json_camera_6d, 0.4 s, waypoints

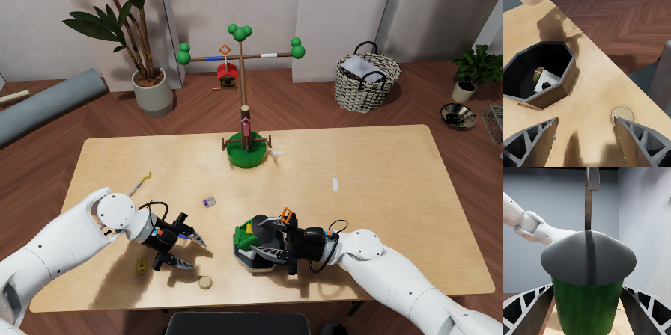R 11 154 847, -97 -18 -17, 5 -81 58, 56. L -134 228 950, 73 52 44, -40 85 -35, 52. Camera 974, -1 -57 -82
{"right": {"position": [0.011, 0.154, 0.847], "rotation": [0.249, -0.556, -0.793, 0.049, -0.810, 0.584], "gripper": 0.056}, "left": {"position": [-0.134, 0.228, 0.950], "rotation": [0.552, -0.077, -0.830, -0.402, 0.848, -0.346], "gripper": 0.052}}

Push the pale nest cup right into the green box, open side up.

{"right": {"position": [0.011, 0.154, 0.847], "rotation": [0.248, -0.558, -0.792, 0.048, -0.809, 0.585], "gripper": 0.016}, "left": {"position": [-0.150, 0.269, 0.943], "rotation": [0.521, -0.298, -0.800, -0.377, 0.760, -0.529], "gripper": 0.052}}
